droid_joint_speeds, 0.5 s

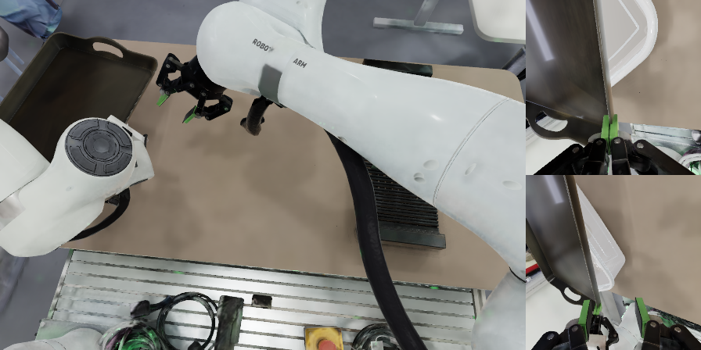R joints 31 30 14 -82 39 128 32, 494 209 204, -17 65 -74, -20 -76 -62, 51. L joints -9 -34 -17 -157 23 115 -22, 328 368 134, 9 50 -86, -17 -84 -51, 3. Camera 149 2 762, 37 4 -93, 11 -99 0

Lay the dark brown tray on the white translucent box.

[-0.27, -0.63, 0.01, -0.79, 0.28, -0.07, -0.37, 0.05, 0.13, 0.47, -0.17, 0.45, -0.08, -0.24, -0.50, 1.00]
